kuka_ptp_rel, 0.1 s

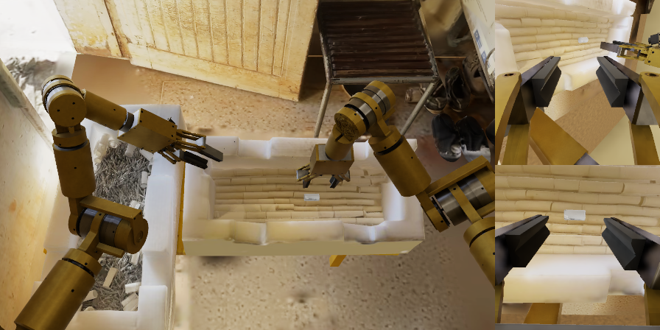R joints -20 85 58 -64 31 119 42, 500 -154 7, 13 -1 -99, 0 -100 1, 59. L joints 10 97 -99 -69 -39 125 -48, 503 124 132, 0 -71 -70, -2 -70 71, 41. Camera -14 50 1099, 46 -1 -89, 0 -100 1

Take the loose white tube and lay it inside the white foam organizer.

R: PTP_REL {A1 -0.22, A2 -0.13, A3 -0.05, A4 -0.25, A5 0.07, A6 -0.01, A7 0.06}
R: GRIP(59.3)
L: GRIP(41.9)
